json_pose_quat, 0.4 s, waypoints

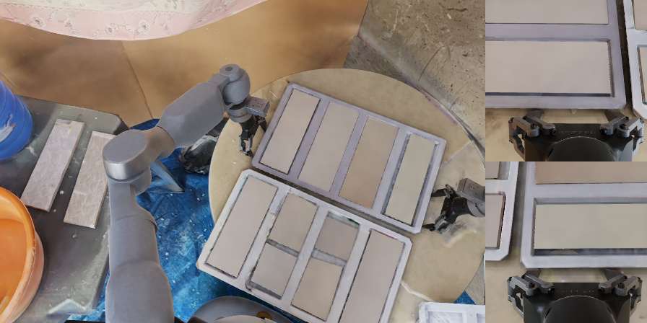R 591 -302 52, 0 33 -94, 100 0 0, 102. L 584 243 50, -1 -33 -94, -100 -2 2, 102. Camera 73 68 1261, 33 15 -93, 42 -91 0
{"right": {"position": [0.591, -0.302, 0.052], "rotation": [0.120, -0.696, -0.698, -0.117], "gripper": 0.102}, "left": {"position": [0.584, 0.243, 0.050], "rotation": [0.124, 0.703, -0.691, 0.114], "gripper": 0.102}}

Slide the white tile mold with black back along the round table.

{"right": {"position": [0.559, -0.265, 0.058], "rotation": [0.140, -0.685, -0.703, -0.127]}, "left": {"position": [0.556, 0.229, 0.058], "rotation": [0.143, 0.687, -0.702, 0.124]}}
